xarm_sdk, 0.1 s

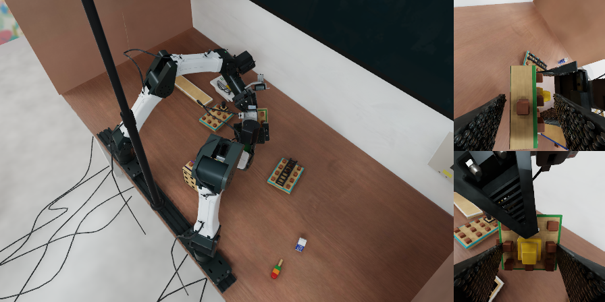R 436 -10 138, 76 56 -32, 63 -75 20, 77. L 466 22 160, 1 -82 -58, -71 -42 57, 75. Camera -168 -549 1070, 38 44 -81, 76 -65 0
right.set_servo_cartesian([436.2, -10.4, 138.2, 148.7, -67.7, 69.4])
right.set_gripper_position(721)
left.set_servo_cartesian([465.8, 22.5, 159.6, 135.1, -35.6, -29.4])
left.set_gripper_position(701)

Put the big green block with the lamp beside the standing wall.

right.set_servo_cartesian([436.2, -10.5, 138.2, 148.8, -67.6, 69.4])
right.set_gripper_position(341)
left.set_servo_cartesian([466.3, 21.5, 155.5, 135.3, -34.8, -29.1])
left.set_gripper_position(703)
